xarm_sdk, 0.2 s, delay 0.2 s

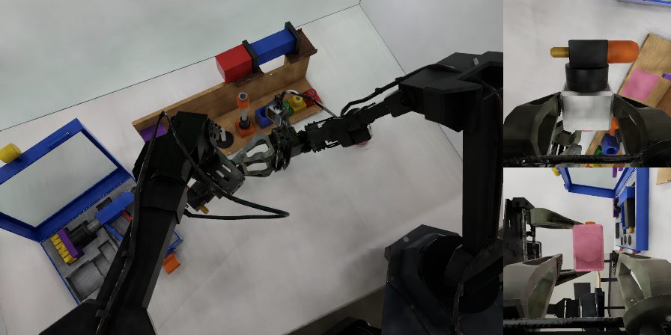R 371 -77 152, 17 98 0, -3 0 -100, 55. L 370 -18 160, 0 -1 -100, 96 28 0, 58. Camera 153 15 763, 31 -17 -94, -51 -86 -1
right.set_servo_cartesian([371.3, -76.8, 151.9, -90.3, 1.8, -10.0])
right.set_gripper_position(687)
left.set_servo_cartesian([370.0, -18.3, 160.5, -179.9, 0.4, 106.3])
left.set_gripper_position(724)

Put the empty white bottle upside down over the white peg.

right.set_servo_cartesian([377.6, -53.2, 150.8, -90.4, 1.8, -10.1])
right.set_gripper_position(677)
left.set_servo_cartesian([370.0, -18.4, 160.5, -180.0, 0.4, 106.3])
left.set_gripper_position(204)
